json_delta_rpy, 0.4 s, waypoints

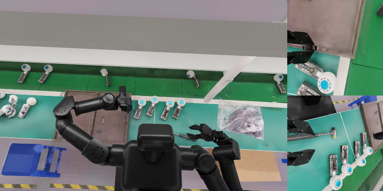R 193 -288 99, 24 51 -82, 90 -43 0, 43. L 352 166 64, 0 0 -100, 15 -99 0, 17. Camera -33 44 1276, 39 0 -92, 3 -100 1

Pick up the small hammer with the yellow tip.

{"right": {"position": {"x": -7.2, "y": 15.2, "z": -16.1}, "rotation": {"roll": -1.6, "pitch": 0.7, "yaw": 3.9}, "grip": 0.39}, "left": {"position": {"x": 0.0, "y": -10.3, "z": 1.4}, "rotation": {"roll": -0.2, "pitch": -0.4, "yaw": -4.0}, "grip": 0.03}}
